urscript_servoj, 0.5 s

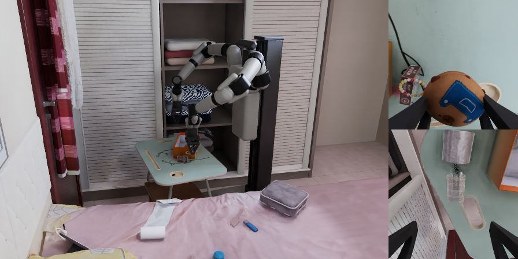R joints -77 75 -100 -96 -49 -38 -34, 284 -354 133, 0 -4 -100, 36 93 -4, 78. L joints -69 39 -91 -99 -48 -34 -49, 338 79 101, 1 -1 -100, 19 98 -1, 47. Camera 927 1695 851, -33 -88 -34, -94 35 0
servoj([-1.3461, 1.3028, -1.7407, -1.6812, -0.8495, -0.6684, -0.5860]) # right
rq_move(35) # right
servoj([-1.2090, 0.6863, -1.5874, -1.7351, -0.8372, -0.5990, -0.8604]) # left
rq_move(123) # left

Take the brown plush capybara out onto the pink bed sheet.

rq_move(32) # right
servoj([-1.1096, 0.7175, -1.5881, -1.5764, -1.0122, -0.6441, -0.6878]) # left
rq_move(250) # left
